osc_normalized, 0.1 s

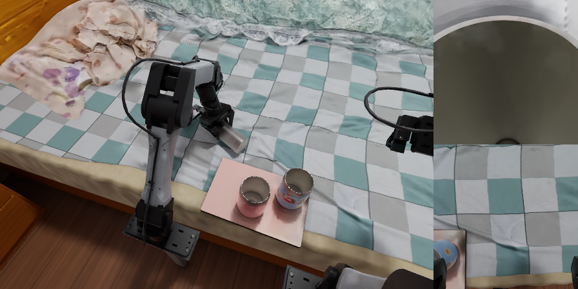R 273 -274 305, 47 0 -88, 0 -100 0, 98. L 387 178 31, -14 -40 -90, 89 -45 6, 62. Camera -113 8 699, 54 21 -82, 35 -94 -1

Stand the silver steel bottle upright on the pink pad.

[0.000, 0.000, 0.000, 0.000, 0.000, 0.000, -1.00, -0.007, -0.004, 0.081, 0.003, -0.036, -0.022, 0.58]
